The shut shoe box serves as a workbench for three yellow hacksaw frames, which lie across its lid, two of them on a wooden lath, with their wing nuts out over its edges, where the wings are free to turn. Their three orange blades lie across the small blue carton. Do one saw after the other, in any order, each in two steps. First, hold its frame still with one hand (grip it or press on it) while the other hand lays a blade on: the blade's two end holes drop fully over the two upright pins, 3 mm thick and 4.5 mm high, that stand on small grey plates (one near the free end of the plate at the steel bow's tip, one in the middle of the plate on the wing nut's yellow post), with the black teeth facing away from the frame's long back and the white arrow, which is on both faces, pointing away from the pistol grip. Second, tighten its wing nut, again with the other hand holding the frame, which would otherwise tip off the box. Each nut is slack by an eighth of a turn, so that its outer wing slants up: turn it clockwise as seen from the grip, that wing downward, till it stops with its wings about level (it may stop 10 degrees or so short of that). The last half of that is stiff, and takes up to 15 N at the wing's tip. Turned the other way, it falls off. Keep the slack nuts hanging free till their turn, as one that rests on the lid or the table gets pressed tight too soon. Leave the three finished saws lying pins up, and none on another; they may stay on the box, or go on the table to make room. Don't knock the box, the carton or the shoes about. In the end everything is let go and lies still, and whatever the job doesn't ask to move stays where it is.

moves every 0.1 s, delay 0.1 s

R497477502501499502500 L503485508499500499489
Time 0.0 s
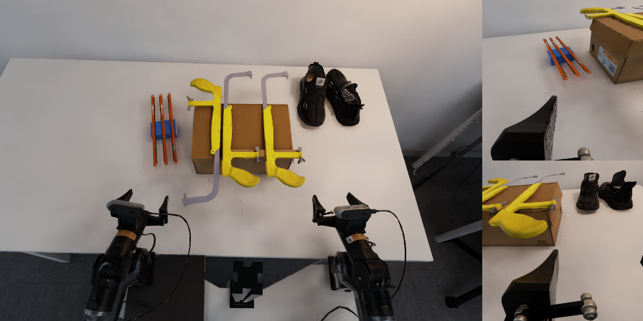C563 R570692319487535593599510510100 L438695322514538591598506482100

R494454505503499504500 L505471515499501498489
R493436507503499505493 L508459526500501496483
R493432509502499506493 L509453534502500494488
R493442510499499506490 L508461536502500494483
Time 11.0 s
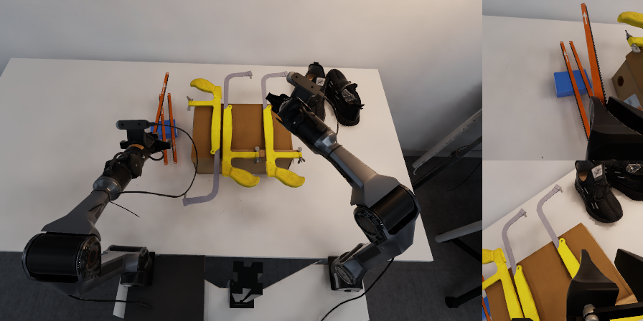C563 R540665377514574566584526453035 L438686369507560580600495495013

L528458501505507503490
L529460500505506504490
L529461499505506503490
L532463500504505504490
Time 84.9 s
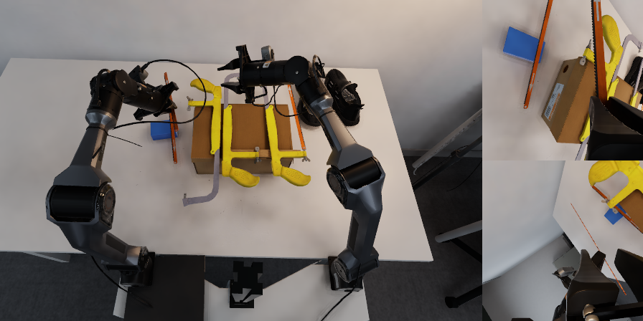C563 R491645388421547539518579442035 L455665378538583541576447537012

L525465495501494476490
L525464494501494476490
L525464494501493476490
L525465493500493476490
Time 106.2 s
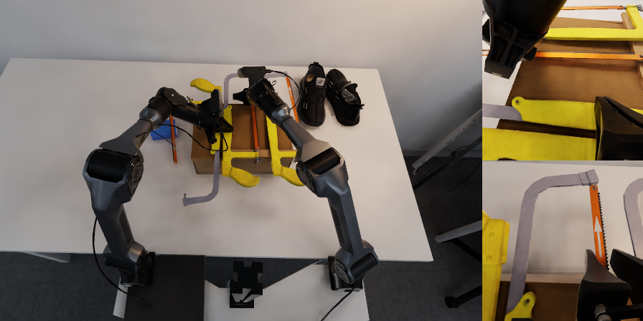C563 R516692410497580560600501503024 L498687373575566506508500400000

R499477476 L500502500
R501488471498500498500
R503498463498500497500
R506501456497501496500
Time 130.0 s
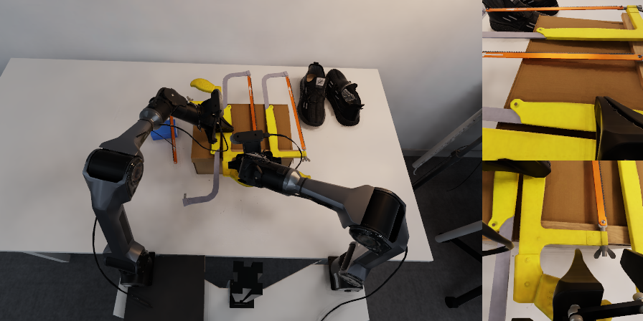C563 R516687346509584554599487503049 L498687373575566507509500400000

R502490501
R501490501
R501491501
R502493501
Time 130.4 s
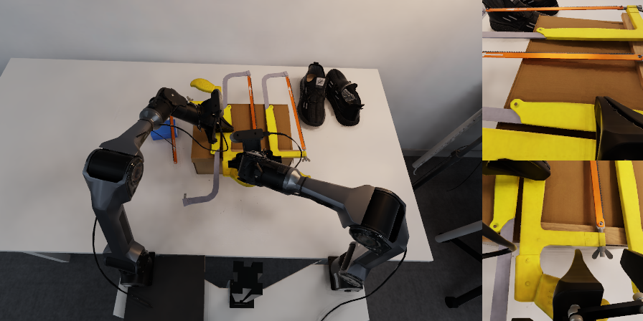C563 R516686346510584554599486503049 L498687373575566507509500400000

R502494501
R502494501
R502494501
R502494501
R502494501
R502495501
R501495501
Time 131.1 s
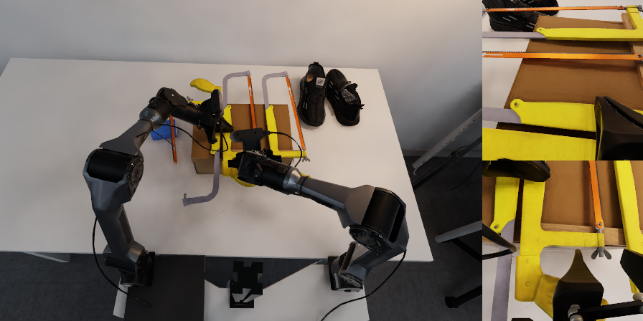C563 R516685346510584554599486503049 L498687373575566507509500400000

R501496501
R501497500
R501498500
hold
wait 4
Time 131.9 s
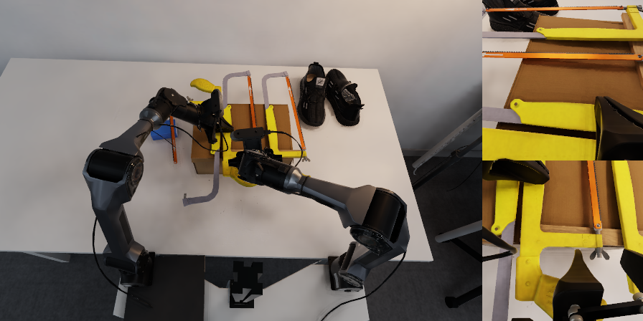C563 R516684347510584554599487503049 L498687373575566507509500400000

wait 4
R501505500498501498500
R503509500496501495500
R504513500494501493500
R503515500493501492500
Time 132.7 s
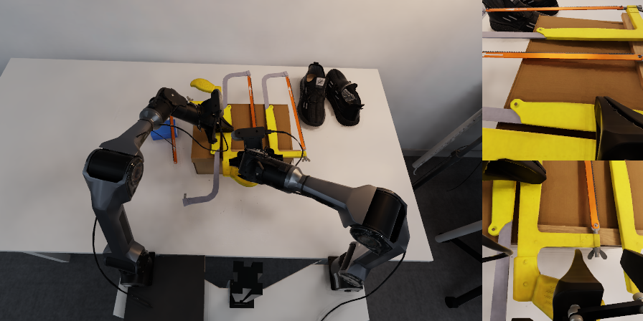C563 R517685346512584552599485502049 L498687373575566507509500400000

R501513500495500494500
R500511500497500496500
R499511500498500498500
R499511501
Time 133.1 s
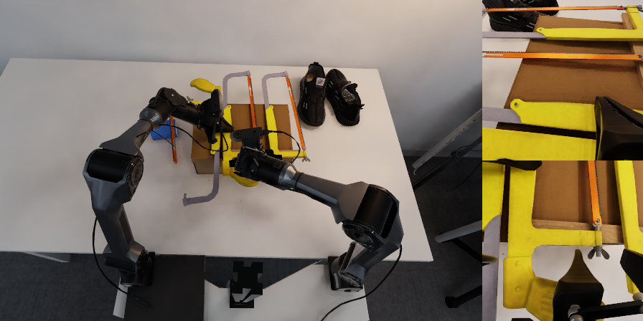C563 R518688346516586548598480502049 L498687373575566507509500400000

R499512501
R499513500
R499515500
R499513500
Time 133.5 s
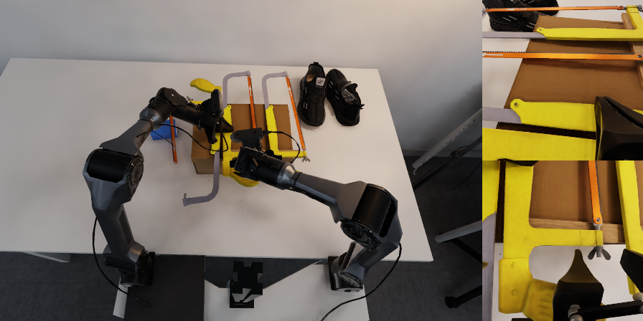C563 R519689346518586547598479502049 L498687373575566507509500400000

R498510500
R498508501
R498508501
R498508501
R498508501
R498508500
R498508500
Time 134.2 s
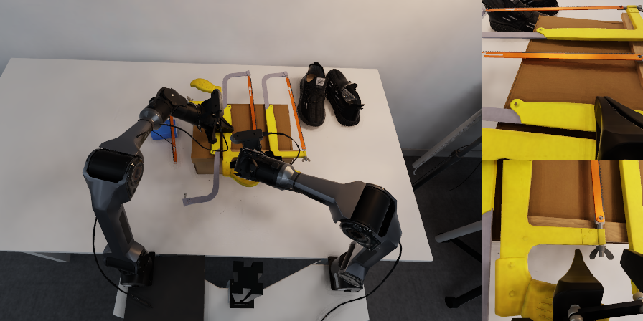C563 R519690346518586547598479502049 L498687373575566507509500400000

R498506500
R498504501
R498504501
R499504500
R498504500
R498504501
R498504500
R499504500
R499504501
R498504501
R498504500
R499505501500499499490
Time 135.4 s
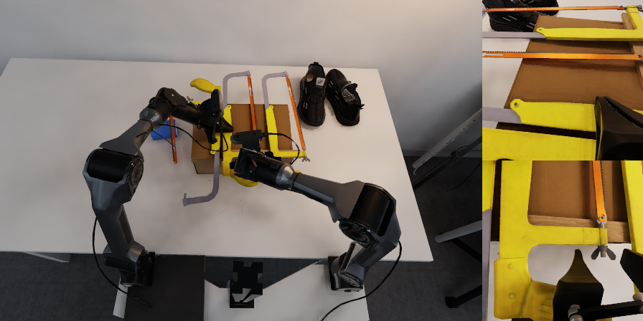C563 R519691346518586547598479502049 L498687373575566507509500400000

R499506501500499499490
R500507501500499499487
R500508502500499500492
R500507502
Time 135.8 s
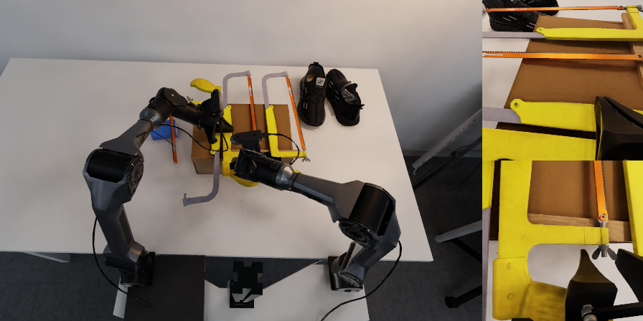C563 R519692346518587547598479502035 L498687373575566507509500400000

R499505502
R499503501
R499503501
R499503501
R499503501
R499503501
R499503501
R499503501
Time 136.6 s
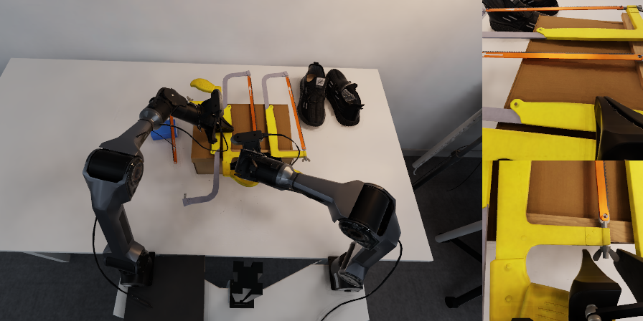C563 R519692346517587547598479502033 L498687373575566507509500400000

R500503500
R500503500
R500502499
R500502499
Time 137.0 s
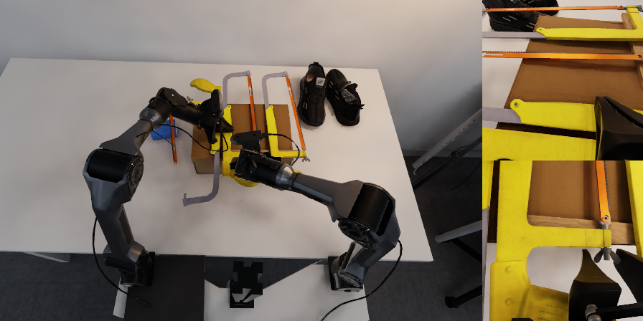C563 R519692347517586547598479502033 L498687373575566507509500400000

R500502499
R500502499
R500502499
R500502499
R500502499
hold
hold
R500501499500500499494
R500501499500500499494
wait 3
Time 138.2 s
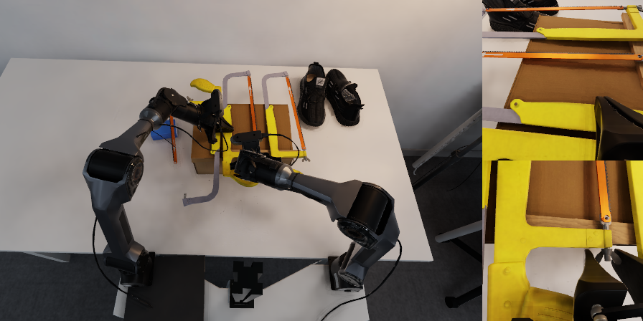C563 R519693347518586547598479502028 L498687373575566507509500400000

hold
R500500500500500500493
R500500500500500500493
hold
hold
hold
R499500500500500501506
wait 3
R499500500500500500504
R500500500
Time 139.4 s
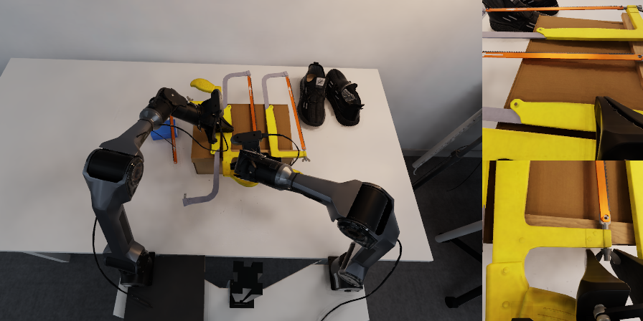C563 R519693347518586547598478502025 L498687373575566507509500400000

R500500500
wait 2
R499500500500500504500
R499500500500500507500
R498500499499500510500
R497500499499500512500
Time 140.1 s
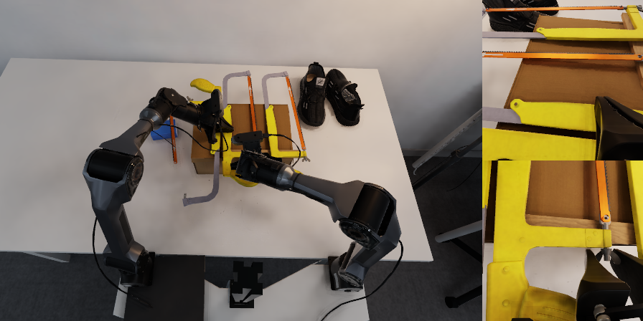C563 R519693347516586548598481503025 L498688373575566507509500400000

R497500500499501513500
R497500500499501513500
R497500499499501513500
R497499499499501513500
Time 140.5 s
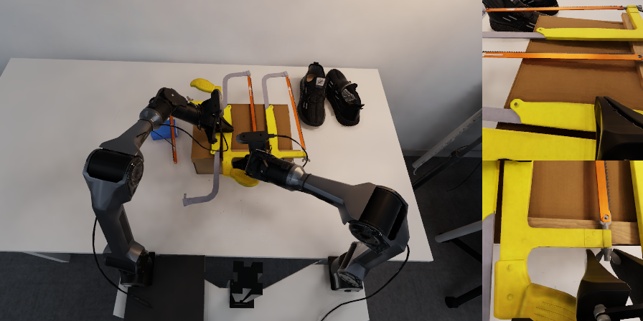C563 R518693347505588548600493502025 L498688373575566507509500400000

R498499499499500509500
R498499499499500505500
hold
hold
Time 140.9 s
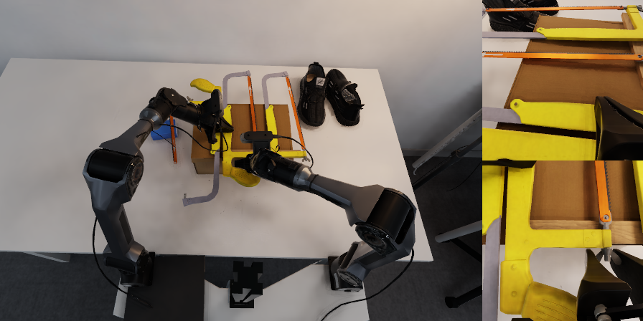C563 R518693347499588547600501502024 L498688373575566507509500400000

hold
R499499500499500502514
R499499500500500502509
hold
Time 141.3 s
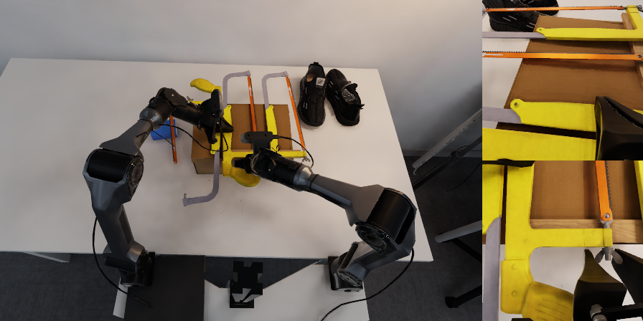C563 R518694346498589546600502501031 L498688373575566507509500400000

R501496502
R501495503
R501495503
R502494502501500493500
R504493502501500485500
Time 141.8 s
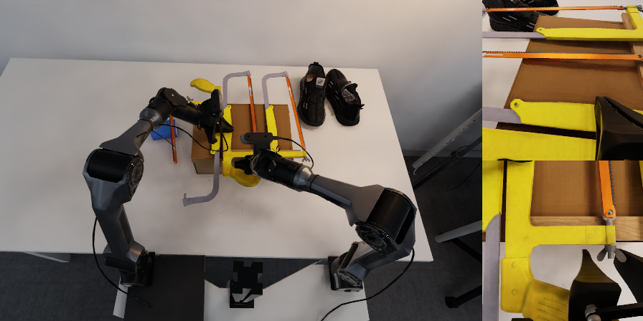C563 R518694346497589546600502501033 L498688373575566507509500400000

R504492502502500483500
R505493502502499484500
R504494502502499487500
R503496501501499488500
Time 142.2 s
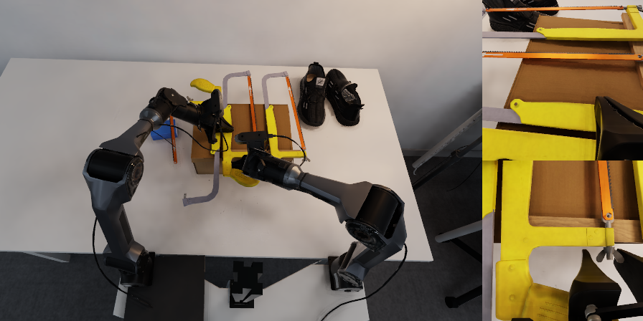C563 R518693347510588546599488501033 L498688373575566507509500400000

R502496501501499491500
R502497501501499494500
R502498501501499496500
R501498500501499497500
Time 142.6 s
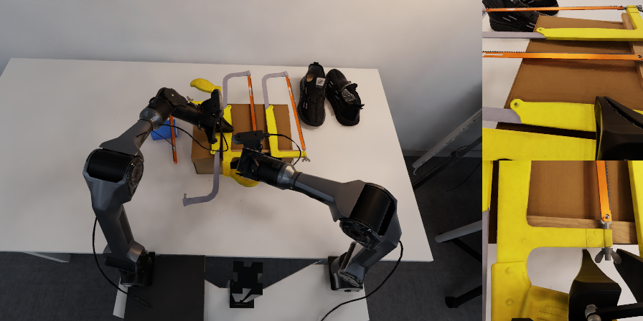C563 R519693347515587546598482501033 L498688373575566507509500400000

R501498500
R501498500
R501498500
R501498500
R501498500
hold
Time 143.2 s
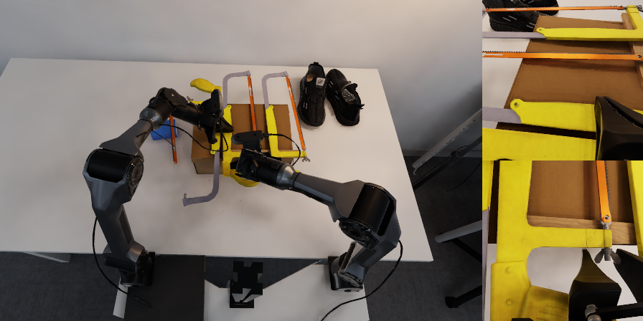C563 R519693347516587547598481502033 L498688373575566507509500400000

R501499500500500499494
R500499500500500500494
hold
hold
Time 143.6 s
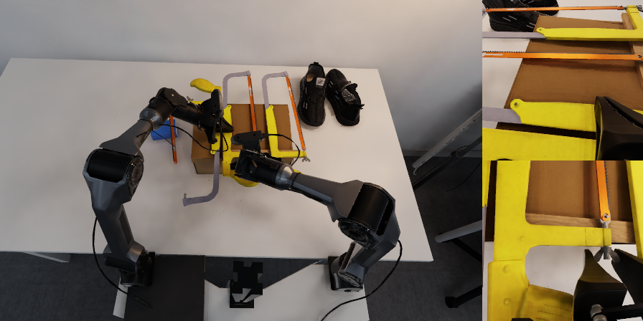C563 R519693347518587547598479502028 L498688373575566507509500400000

hold
R500499501
R500499501500500501492
R500499501500500501492
R499499501500500501494
R499499501500500501494
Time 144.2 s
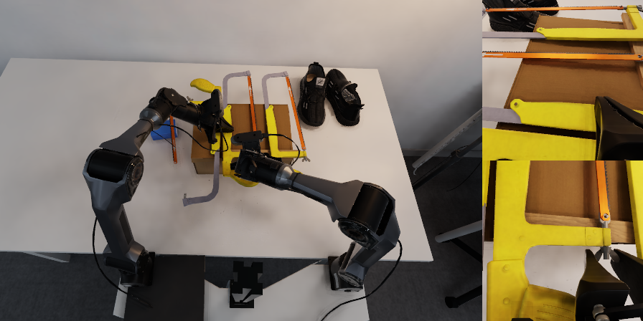C563 R519693347518587547598479502026 L498688373575566507509500400000

R499499501500500501494
R499499501500500501504
R499499501
R499499501
R499499501
R498499501
R498499501
R498499500
R498499500
R499499501
hold
R498499500
R498499500
R498499501
R499499501500501501490
hold
R498499500
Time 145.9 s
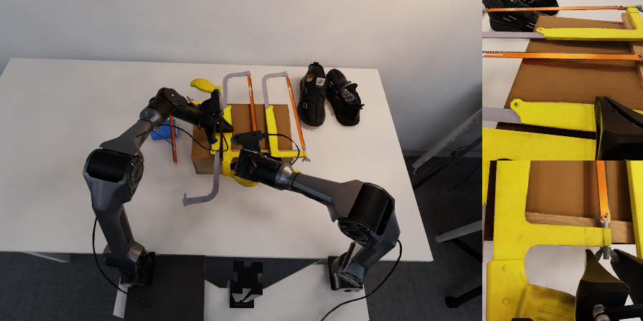C563 R519693347518587547598478503026 L498688373575566507509500400000

R498499501
hold
R498499500500500505490
R498500500500500509490
R499500500500500512490
R499500500500500514490
R498500500499500514490
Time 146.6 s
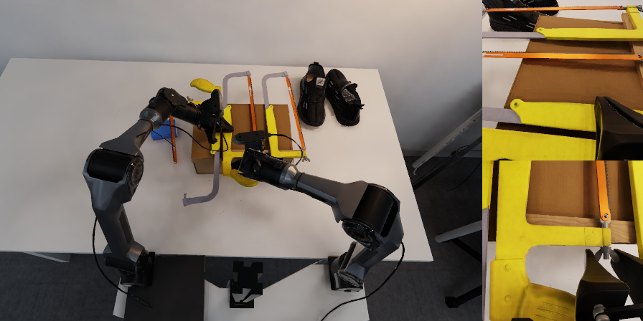C563 R519693346512588546599485503026 L498688373575566507509500400000

R498500500499500514490
R498500500499500514490
R498500500500501515490
R498500500500501515490
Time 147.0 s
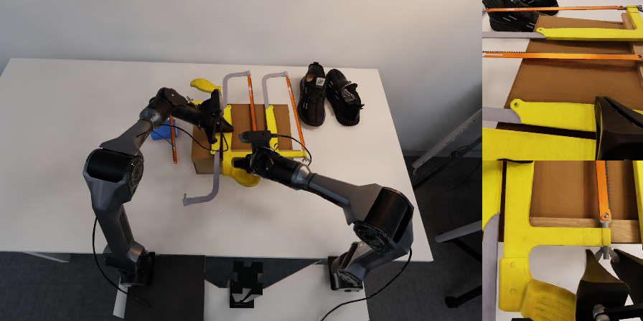C563 R518693346500589545600499503026 L498688373575566507509500400000

R498500500500501515490
R498500500499500515490
R498500500499500515490
R499500500500501511490
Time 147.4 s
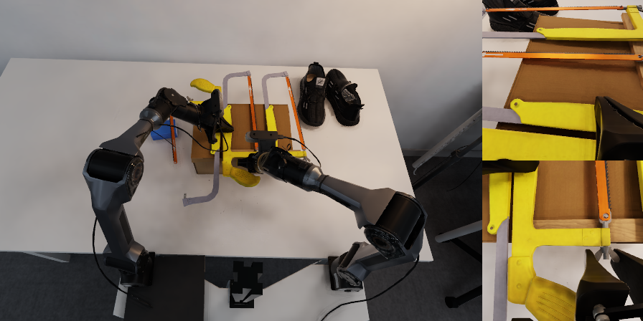C563 R518693346487588545599514502026 L498688373575566507509500400000

R500500500500501506490
R500500500500501503490
hold
hold
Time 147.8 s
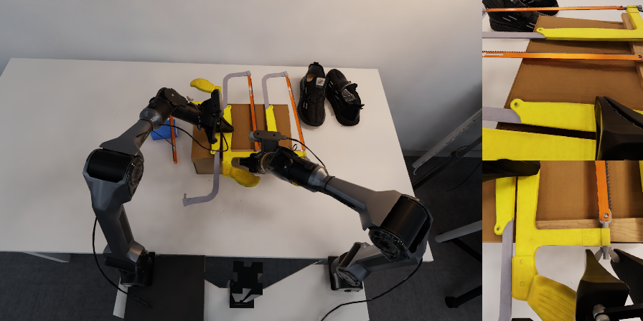C563 R517693346482587545598519502026 L498688373575566507509500400000

R500500500500501507490
R499500500500501511490
R499500500500501510490
R500500500500501506490
R500500500500501504490
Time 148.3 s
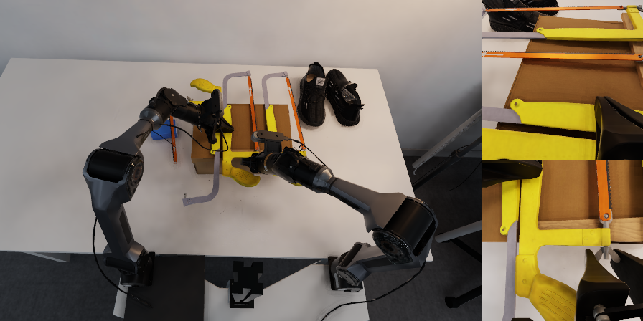C563 R517693346476586545597526503025 L498688373575566507509500400000

hold
hold
hold
hold
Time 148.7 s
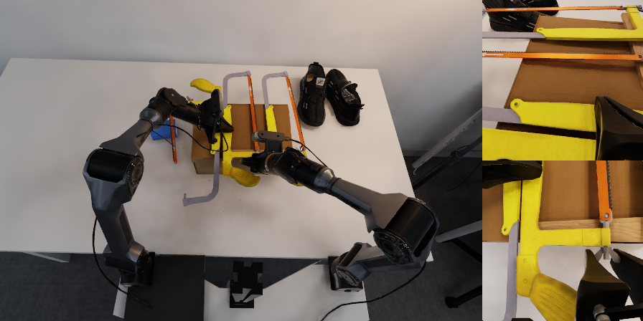C563 R517693346474585545596527503025 L498688373575566507509500400000

hold
hold
hold
hold
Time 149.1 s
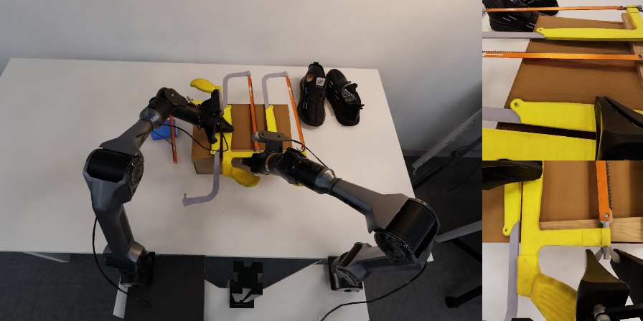C563 R517693346473585545596529503025 L498688373575566507509500400000

R501500500500501500514
R501500500500501500507
hold
R500498501
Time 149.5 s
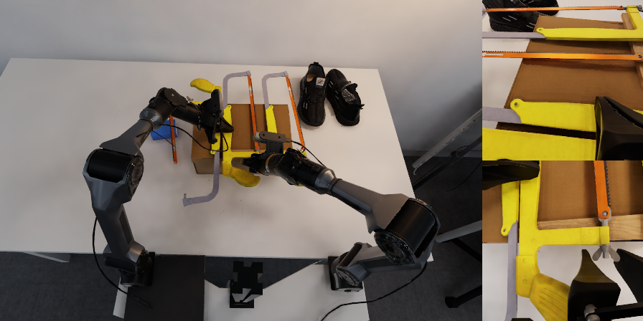C563 R517694346474585545596529501032 L498688373575566507509500400000

R500497502
R500497501
R500497501
R500489501501499498500
R500481500501498497500
R501468499504499494500 L500497500
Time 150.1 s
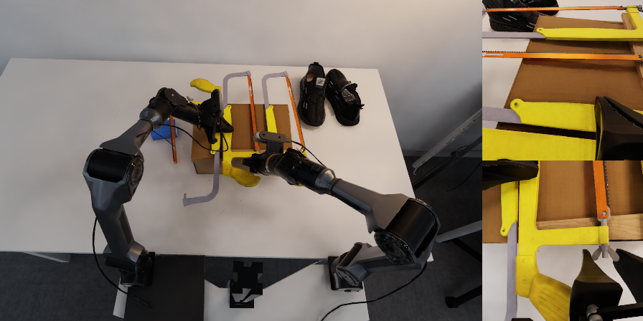C563 R518693346474586545596529500032 L498688373575566507509500400000

R501459497506500491500 L500494500
R502456497508501489500 L500494500
R503454498509503489500 L500493500
R504468499507502492500 L501493500
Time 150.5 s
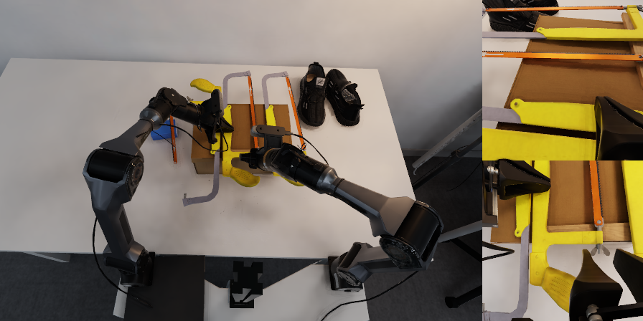C563 R517682345482585549598520502032 L498688373575566507509500400000

R504482500504502495500 L501492500
R504492501502501497500 L501492499
R502494501 L501492499
R501494501 L499477499501500495500
